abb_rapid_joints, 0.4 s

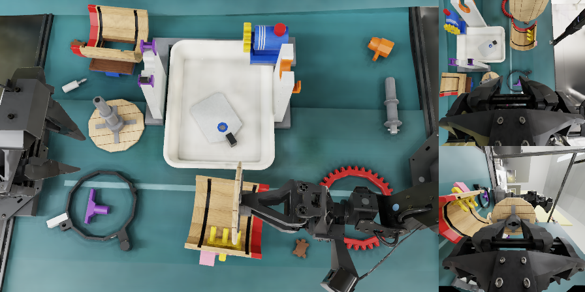R joints 24 -1 51 35 -53 -112, -85 -36 214, 7 100 -6, 2 6 100, 36. L joints -10 -44 42 6 58 -11, -22 220 252, -1 -58 -82, -100 1 0, 42. Camera -176 0 785, 30 2 -95, 3 -100 -1
T_ROB_R: MoveAbsJ [24.0,-0.6,50.7,35.2,-53.0,-111.6], vmax, fine, tool0;
T_ROB_R: g_MoveTo 35.6;
T_ROB_L: MoveAbsJ [-9.8,-44.4,41.5,5.7,58.3,-10.8], vmax, fine, tool0;
T_ROB_L: g_MoveTo 41.7;

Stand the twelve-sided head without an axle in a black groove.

T_ROB_R: MoveAbsJ [30.9,14.6,55.2,38.1,-75.2,-102.5], vmax, fine, tool0;
T_ROB_R: g_MoveTo 23.9;
T_ROB_L: g_MoveTo 42.1;
